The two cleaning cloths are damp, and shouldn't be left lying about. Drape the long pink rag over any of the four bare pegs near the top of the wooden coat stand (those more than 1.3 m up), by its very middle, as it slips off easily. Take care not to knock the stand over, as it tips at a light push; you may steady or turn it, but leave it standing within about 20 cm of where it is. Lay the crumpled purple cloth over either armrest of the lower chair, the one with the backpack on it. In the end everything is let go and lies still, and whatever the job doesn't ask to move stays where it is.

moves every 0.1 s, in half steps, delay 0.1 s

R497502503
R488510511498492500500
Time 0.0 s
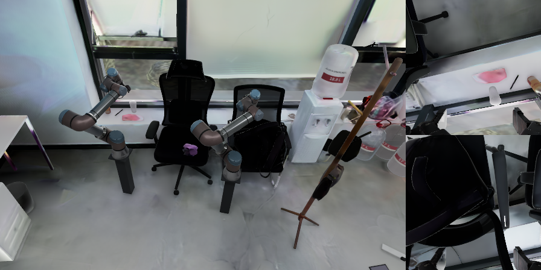C543 R616844695507588546402496521088 L340842750507588548402499518087

R475522524496484499500
R458536541492472500500
R438554558487460499500
R412570572485450497500
R386586584483440496500
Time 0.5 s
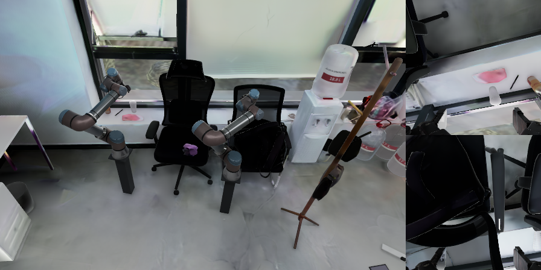C543 R611848699502590544401497511088 L340842750507588548402499518087

R357602591480430494500
R327618592478422493500
R296632585477414491500
R334606562482432492500
R313616551481428490500
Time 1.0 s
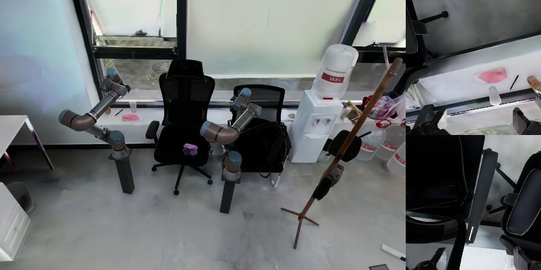C543 R587865714490594532404499471088 L340842750507588548402499518087

R291626537481424488500
R256644521480414484500
R301618510485430487500
R282626490484426485500
R270634468486422485500
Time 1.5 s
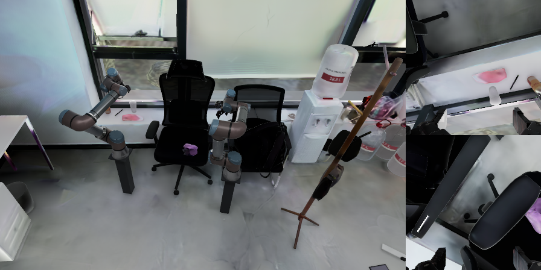C543 R556883718486597518422500437088 L340842750507588548402499518087

R318608469489438486500
R300620447488432484500
R293626426490428484500
R335600436493444487500
R326608416492438485500
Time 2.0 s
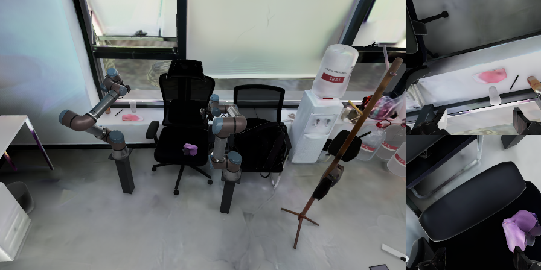C543 R526901711489599507449501414088 L340842750507588548402499518087

R330610400492438483500
R329616386494436483500
R338614378494436483500
R359604381494442485500
R387586395497452486500
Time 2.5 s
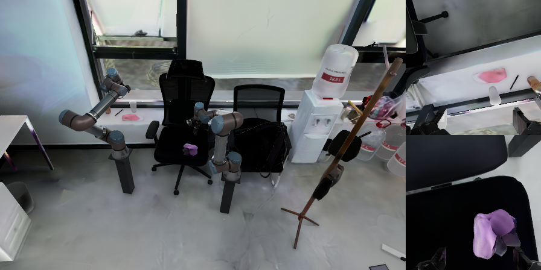C543 R501917696496600501479500402088 L340842750507588548402499518087

R419564420498466490500
R450542446499478494500
R472524470499488496500
R486514483500494498500
R494506493
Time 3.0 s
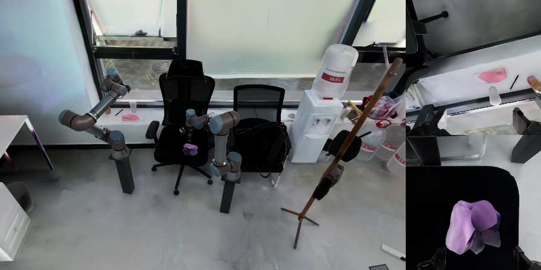C543 R491925687500600500493500400088 L340842750507588548402499518087

R497504497
hold
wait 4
R502512500500500500493
R502524500500500500493
R502534500500498500493
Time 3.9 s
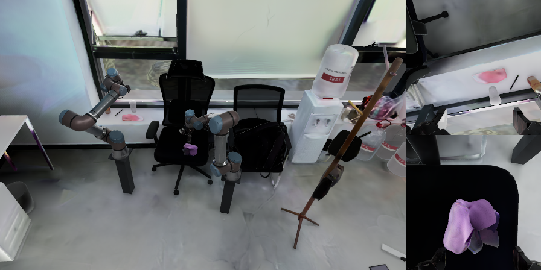C543 R491926686500600500494500400088 L340842750507588548402499518087

R502538501
R502542501500498500491
R502544501500500500491
R502546501500500500491
R502542501
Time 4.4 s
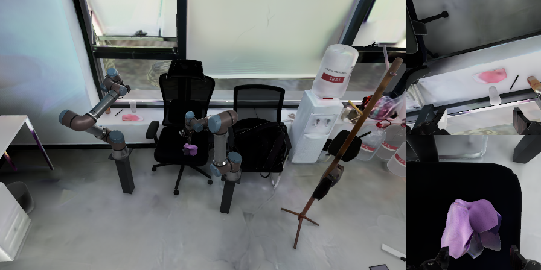C543 R491931686500600500495500400077 L340842750507588548402499518087

R502544500500500500492
R504544499500500500492
R504546499500500500492
R504544501
R502544501500498500492
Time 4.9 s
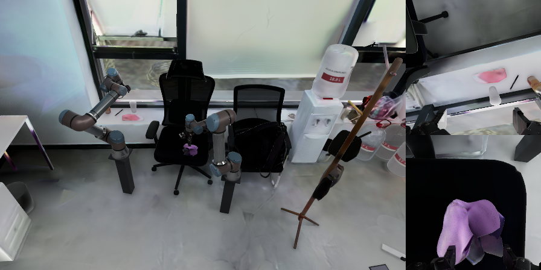C543 R491938686500600500495500400065 L340842750507588548402499518087

R502546501500498500492
R502546501500498500492
R502544501
R502542501500500500494
R502538501500500500495
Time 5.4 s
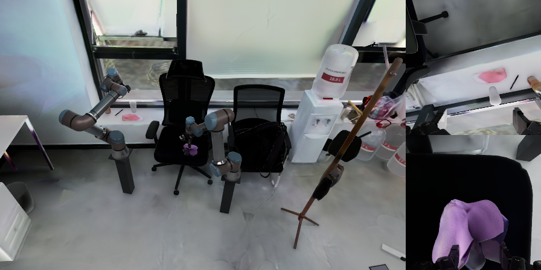C543 R492945686500600500495500400057 L340842750507588548402499518087

R502536501500500500495
R502532501
R502528501
R502526501
R502522500
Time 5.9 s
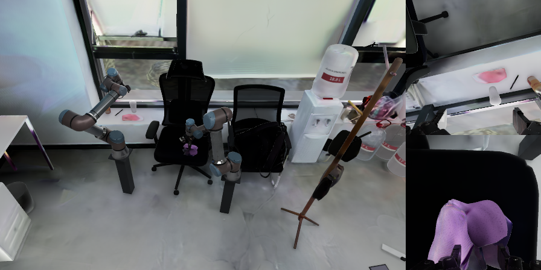C543 R492950686500600500495500400051 L340842750507588548402499518087

R502522500
R500520500
R500518502
R500516502
R500514502
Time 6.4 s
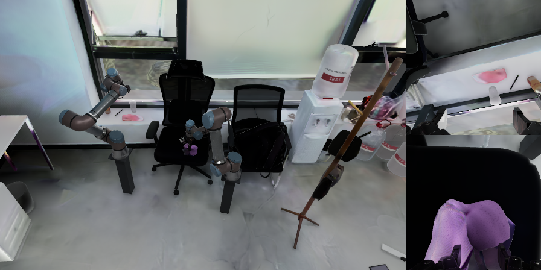C543 R492953686500600500495500400051 L340842750507588548402499518087

R500512502
R500512500
R500510500
R500510500
R500508500
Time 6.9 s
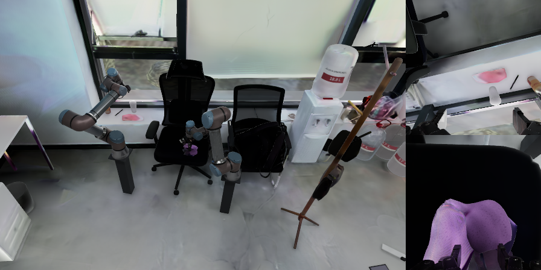C543 R492955686500600500495500400051 L340842750507588548402499518087

R500506502
R500506502
R500506502
R500508500
R502508500
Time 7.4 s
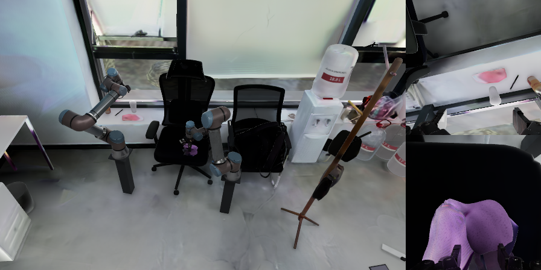C543 R492956686500600500495500400051 L340842750507588548402499518087

R502508500
R502508500
R502508500
R500508500
R500506500
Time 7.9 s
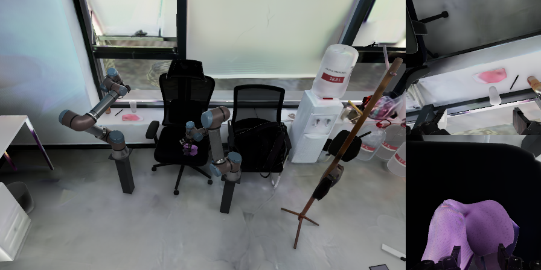C543 R492957686500600500495500400051 L340842750507588548402499518087

hold
hold
hold
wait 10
R500498500500500500460
R500498500500500500460
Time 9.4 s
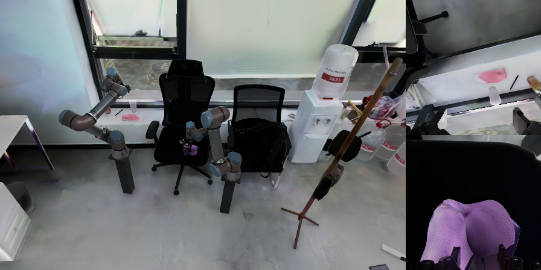C543 R492958686500600500495500400051 L340842750507588548402499518087

R500498500500500500460
hold
R500498502500500500466
R500498502500500500468
R500500502500500500468
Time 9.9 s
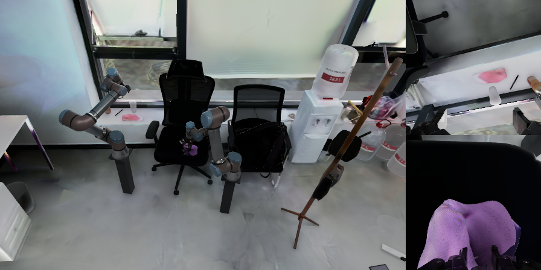C543 R492958686500600500495500400033 L340842750507588548402499518087

R500500502500500500468
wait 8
R501488504502502501490
R505452519505510503490
R513400538510522508490
R526336556515536511490
R540278566520548516490
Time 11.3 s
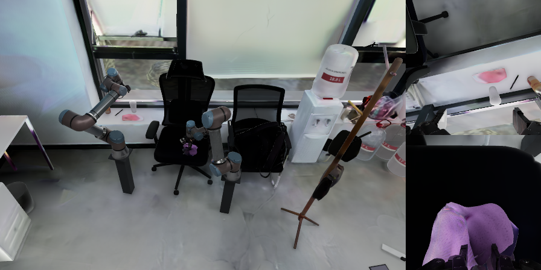C543 R493951689499600502490502401033 L340842750507588548402499518087

R558232564525558521490
R552282547521548518490
R565266532523552519490
R577260515523554519490
R563310506518544516490
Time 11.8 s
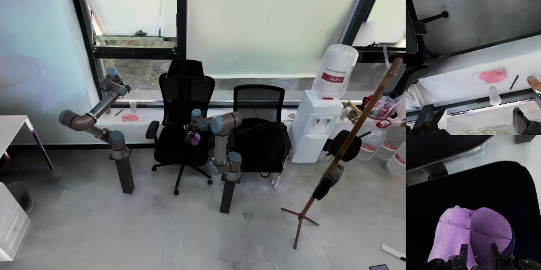C543 R501916697492598515464511407033 L340842750507588548402499518087

R572304491518546516490
R573314479518544516490
R571328471518542516490
R561360471513534513490
R542404478511524510490
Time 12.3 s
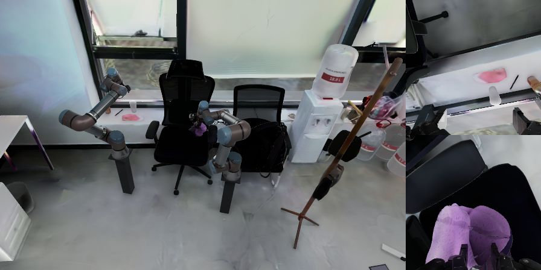C543 R510890696488596526444515418033 L340842750507588548402499518087

R527442485506514507490
R514470490503508503490
R507486494
R503492497
R501496498
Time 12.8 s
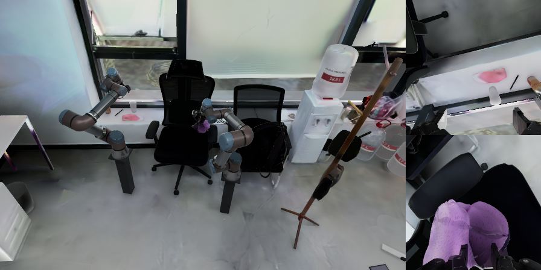C543 R515881694487595530437516424033 L340842750507588548402499518087

hold
hold
hold
hold
hold
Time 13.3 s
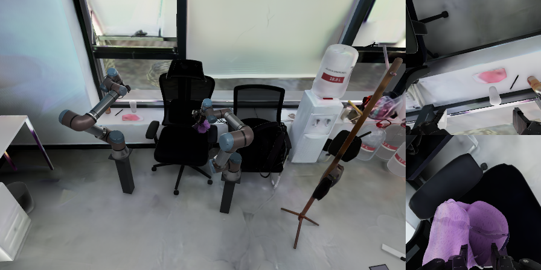C543 R515881693487595530437516424033 L340842750507588548402499518087

hold
hold
hold
hold
hold
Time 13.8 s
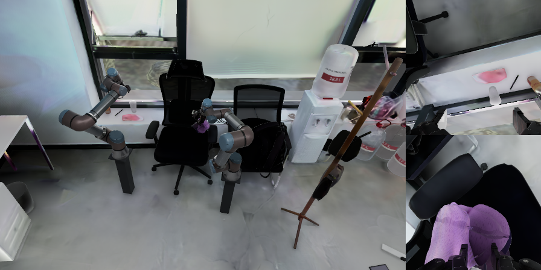C543 R515881693488595530437516424033 L340842750507588548402499518087

hold
hold
hold
hold
hold
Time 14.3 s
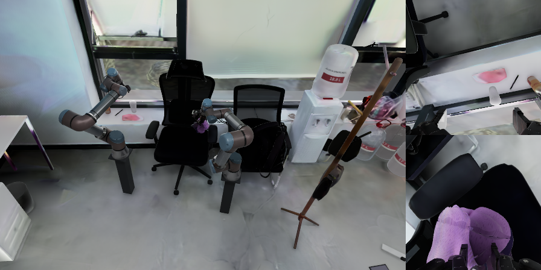C543 R515881693488595530437516424033 L340842750507588548402499518087

hold
hold
hold
hold
hold
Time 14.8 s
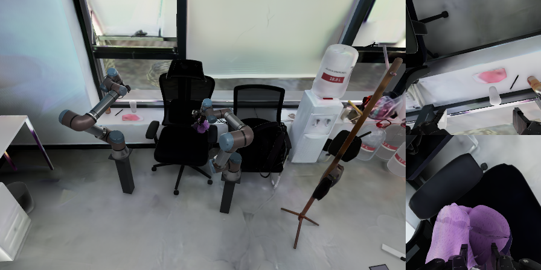C543 R515881693488595530437516424033 L340842750507588548402499518087

hold
hold
hold
hold
hold
